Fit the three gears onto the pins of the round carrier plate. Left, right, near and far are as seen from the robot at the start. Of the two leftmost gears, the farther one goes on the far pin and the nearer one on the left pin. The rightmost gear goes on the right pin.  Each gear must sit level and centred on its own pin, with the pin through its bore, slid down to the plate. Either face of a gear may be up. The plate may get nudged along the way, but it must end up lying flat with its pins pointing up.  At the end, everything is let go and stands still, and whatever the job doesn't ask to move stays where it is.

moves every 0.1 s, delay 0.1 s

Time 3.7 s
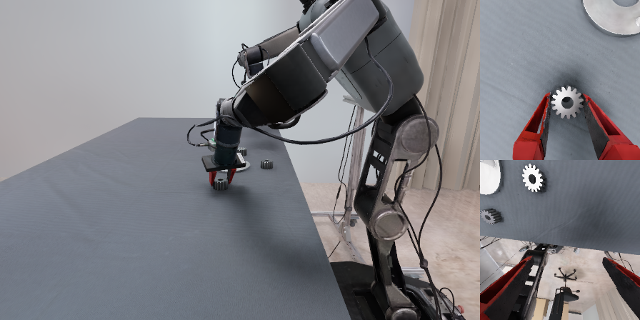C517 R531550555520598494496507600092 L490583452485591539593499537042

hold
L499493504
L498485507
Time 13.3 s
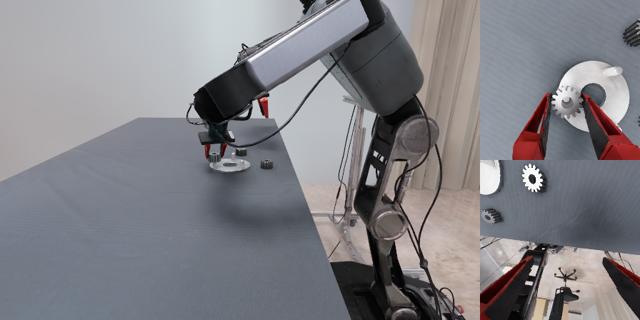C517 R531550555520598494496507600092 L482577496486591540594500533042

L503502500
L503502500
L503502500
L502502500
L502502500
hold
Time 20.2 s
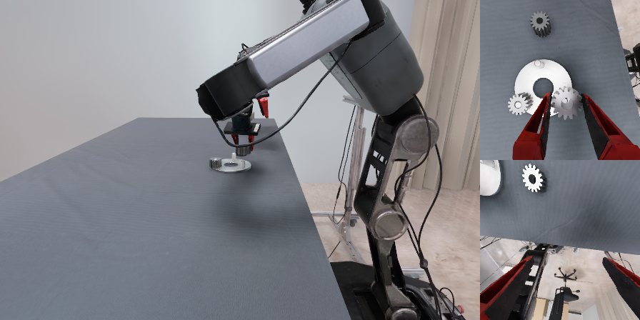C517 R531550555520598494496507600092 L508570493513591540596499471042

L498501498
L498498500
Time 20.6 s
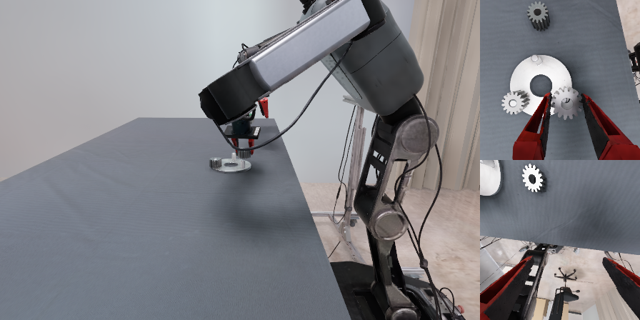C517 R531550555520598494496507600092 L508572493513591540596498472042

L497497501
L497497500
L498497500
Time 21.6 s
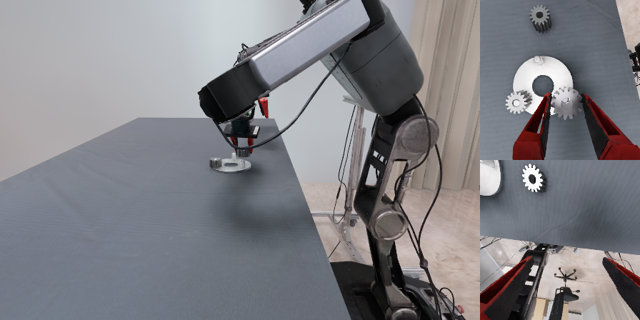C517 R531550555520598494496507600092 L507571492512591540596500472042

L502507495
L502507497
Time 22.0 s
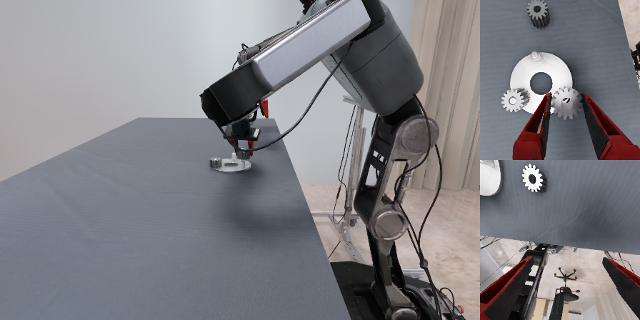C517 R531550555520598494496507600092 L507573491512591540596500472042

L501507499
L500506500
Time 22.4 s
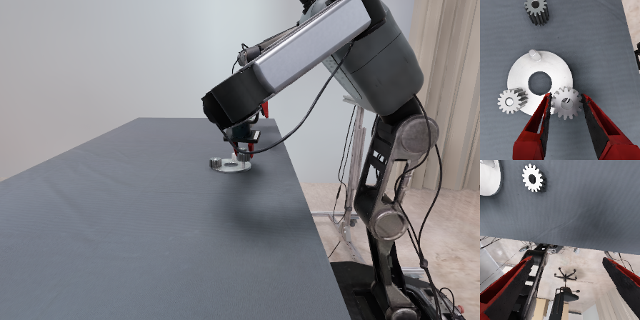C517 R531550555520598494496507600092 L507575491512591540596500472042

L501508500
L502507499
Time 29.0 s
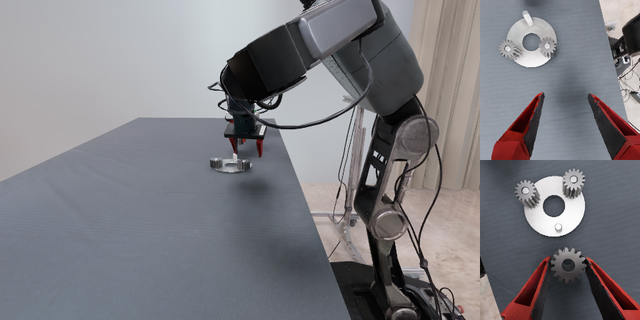C517 R502568521485591462408501540042 L509564461512591540596500472064

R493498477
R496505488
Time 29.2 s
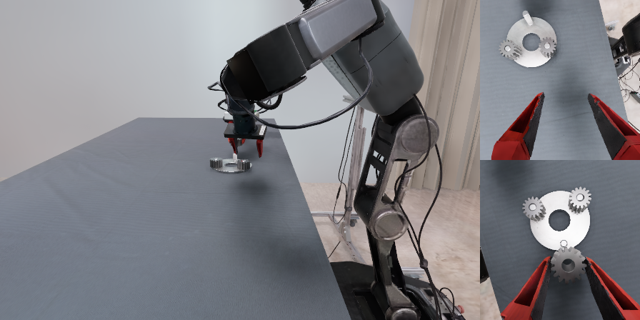C517 R501568516485591461408501538042 L509564461512591540596500472064

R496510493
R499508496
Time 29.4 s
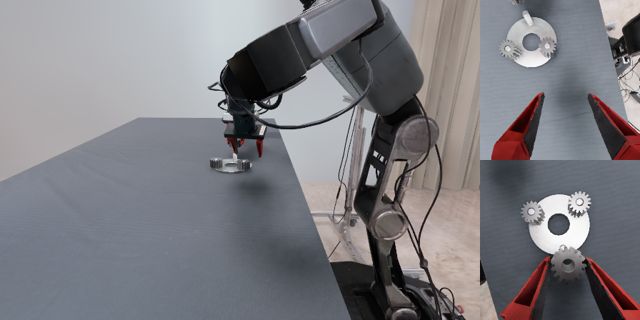C517 R500570515484591462408500539042 L509564461512591540596500472064

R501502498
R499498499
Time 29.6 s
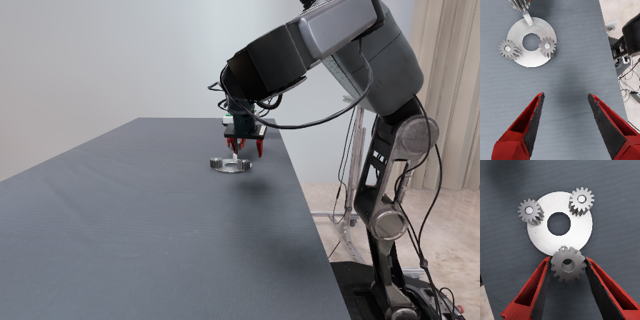C517 R500571515485591462408501539042 L509564461512591540596500472064

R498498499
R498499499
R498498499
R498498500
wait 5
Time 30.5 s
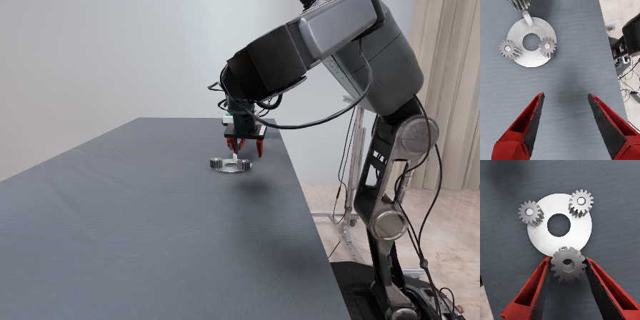C517 R500571514484591461408501539042 L509564461512591540596500472064

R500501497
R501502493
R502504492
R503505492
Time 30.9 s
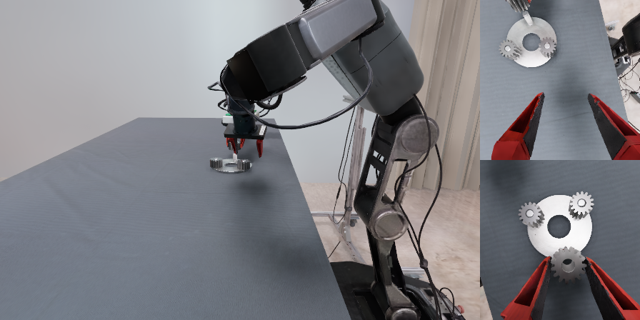C517 R499571513484591461408500539042 L509564461512591540596500472064

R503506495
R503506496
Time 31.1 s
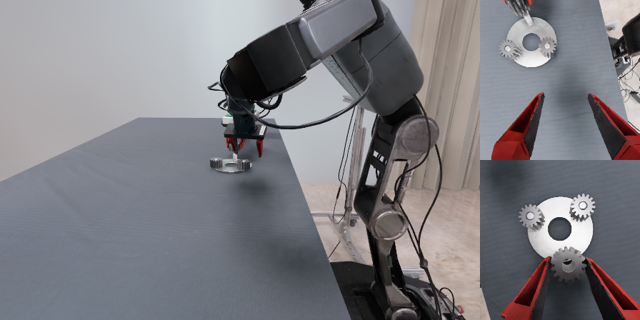C517 R500572512484591461408500539042 L509564461512591540596500472064

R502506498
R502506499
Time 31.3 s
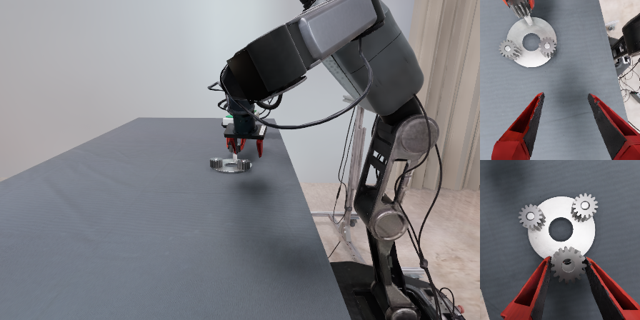C517 R500573512484591461408500539042 L509564461512591540596500472064

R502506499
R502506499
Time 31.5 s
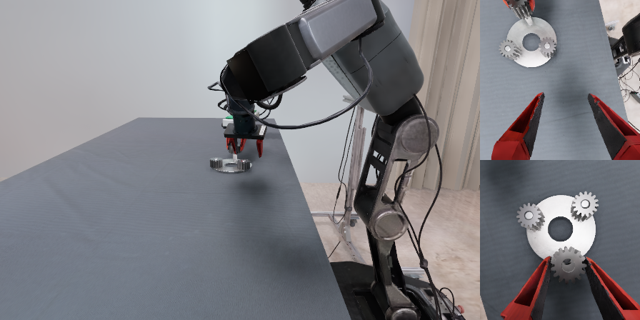C517 R500573512484591461408500539042 L509564461512591540596500472064

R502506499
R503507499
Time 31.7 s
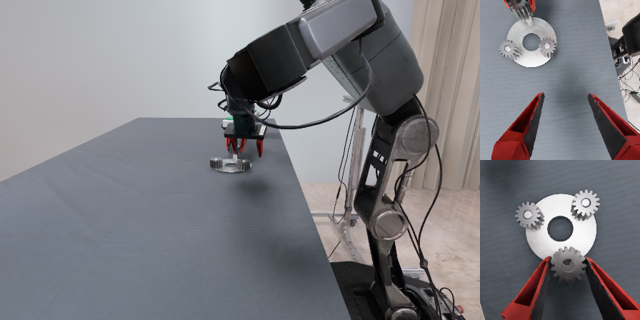C517 R500574512484591461408500539042 L509564461512591540596500472064

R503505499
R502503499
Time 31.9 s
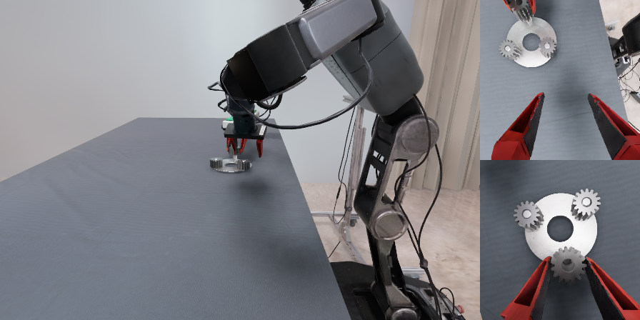C517 R500575512484591461408500539042 L509564461512591540596500472064

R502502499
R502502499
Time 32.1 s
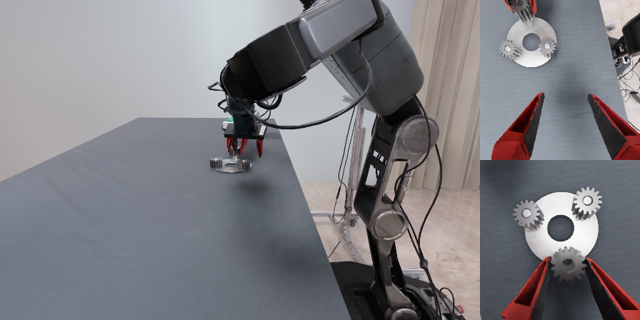C517 R500575512484591461408501539042 L509564461512591540596500472064

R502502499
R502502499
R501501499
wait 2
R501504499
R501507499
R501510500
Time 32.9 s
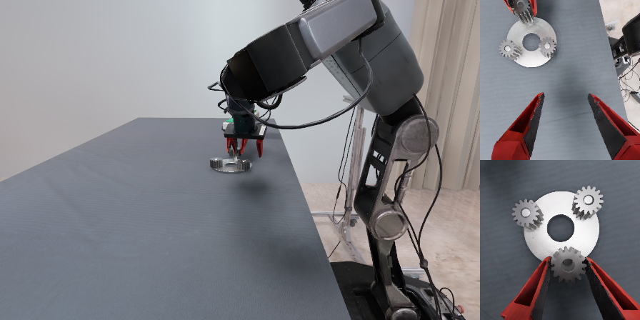C517 R500577511484591461408500539042 L509564461512591540596500472064

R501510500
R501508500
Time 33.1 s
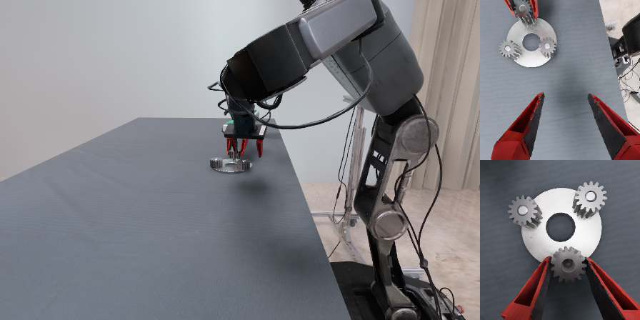C517 R500579511484591461408500539042 L509564461512591540596500472064

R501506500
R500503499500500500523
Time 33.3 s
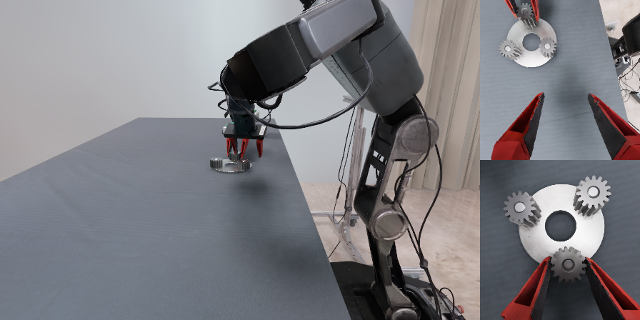C517 R500580512484591461408500539042 L509564461512591540596500472064

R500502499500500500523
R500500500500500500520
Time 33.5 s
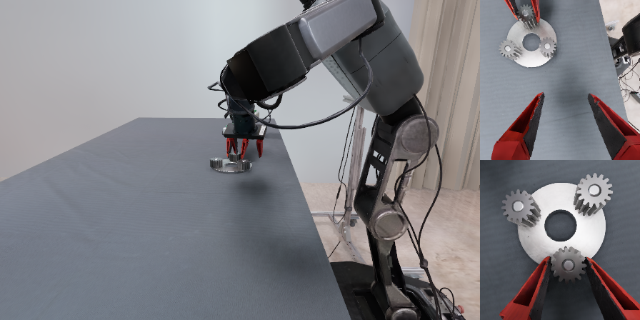C517 R500580511484591461408501539060 L509564461512591540596500472064

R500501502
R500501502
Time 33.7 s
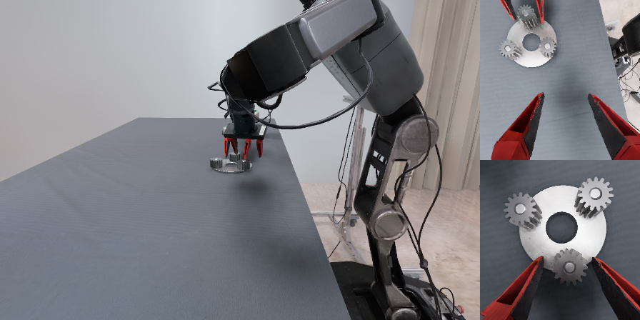C517 R500580511484590461408501539063 L509564461512591540596500472064

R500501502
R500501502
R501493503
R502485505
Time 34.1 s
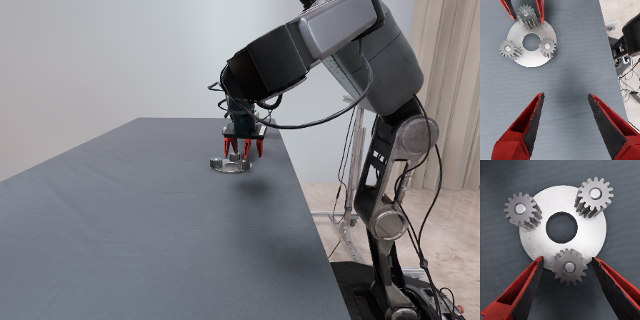C517 R500580511484591461408500539063 L509564461512591540596500472064

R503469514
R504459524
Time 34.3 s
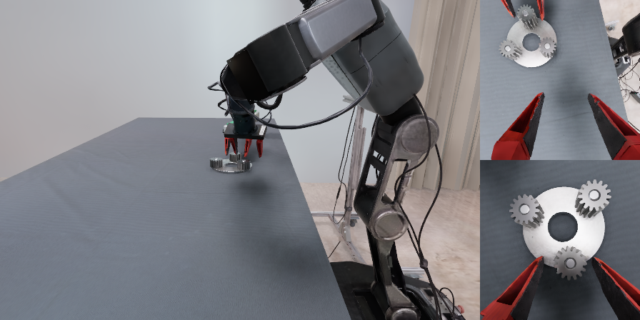C517 R502575512485591461408502539063 L509564461512591540596500472064

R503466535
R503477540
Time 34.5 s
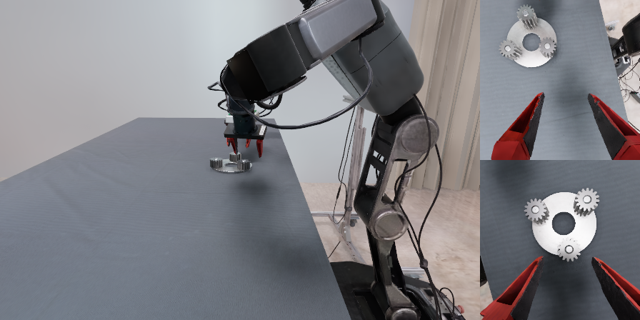C517 R502567518484590460408501538063 L509564461512591540596500472064

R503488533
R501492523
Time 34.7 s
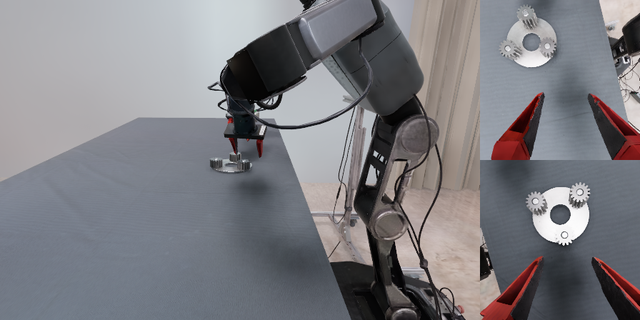C517 R503565525484591461408501540063 L509564461512591540596500472064

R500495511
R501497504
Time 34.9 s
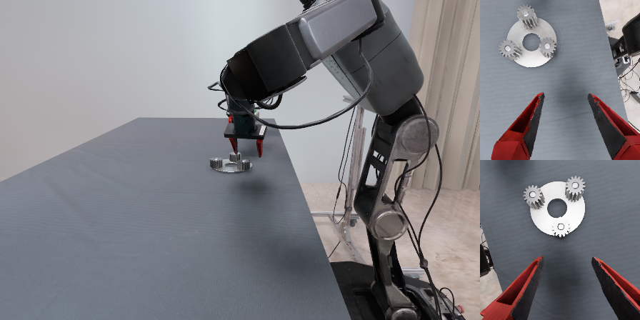C517 R504565527484591461408500540063 L509564461512591540596500472064

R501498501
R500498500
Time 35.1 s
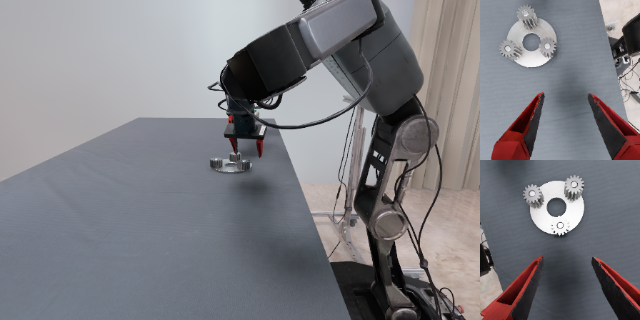C517 R504565527484591461408500540063 L509564461512591540596500472064

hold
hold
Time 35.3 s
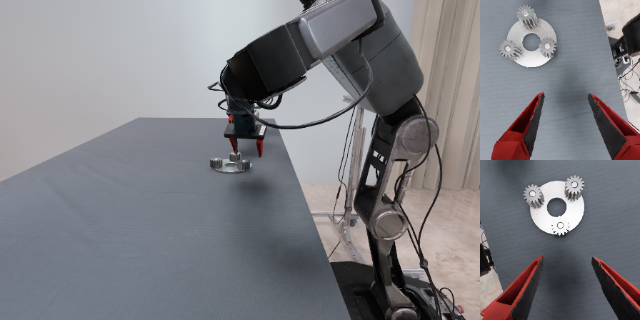C517 R503564527484591461408500540063 L509564461512591540596500472064

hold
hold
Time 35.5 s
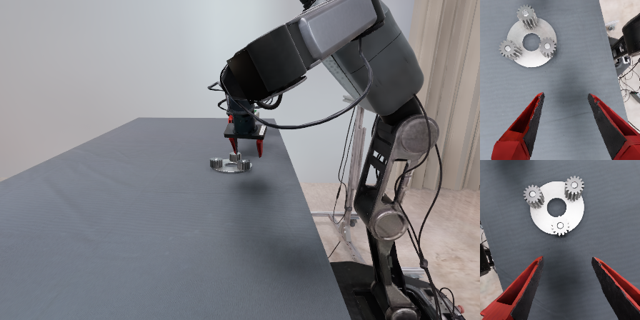C517 R504564527484591461408500540063 L509564461512591540596500472064

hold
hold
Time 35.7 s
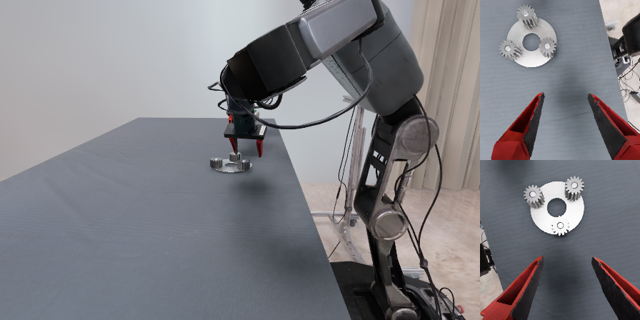C517 R503564527484591461408500540063 L509564461512591540596500472064

hold
hold
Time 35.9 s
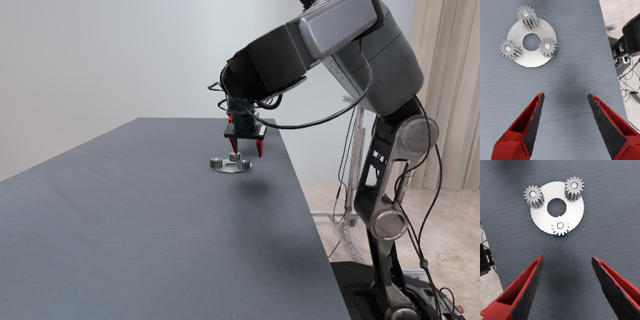C517 R503564527484591461408500540063 L509564461512591540596500472064

hold
hold
